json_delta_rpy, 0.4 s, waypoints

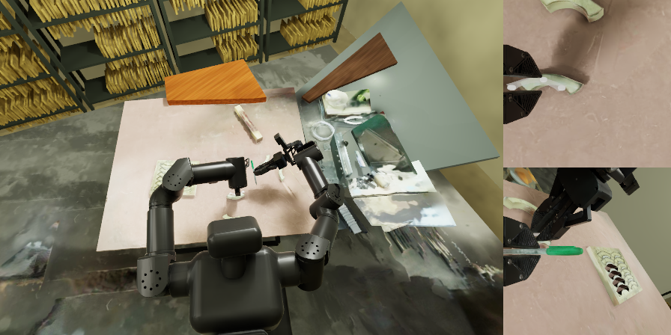R 524 -115 117, -19 88 -43, 85 -8 -53, 7. L 449 -12 57, 0 -1 -100, 100 4 0, 16. Camera -128 -48 1300, 50 -3 -87, -8 -100 -1

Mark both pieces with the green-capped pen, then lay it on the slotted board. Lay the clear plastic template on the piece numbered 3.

{"right": {"position": {"x": 0.1, "y": 0.0, "z": 0.3}, "grip": 0.00}, "left": {"position": {"x": -2.0, "y": 8.7, "z": -16.8}, "grip": 0.02}}
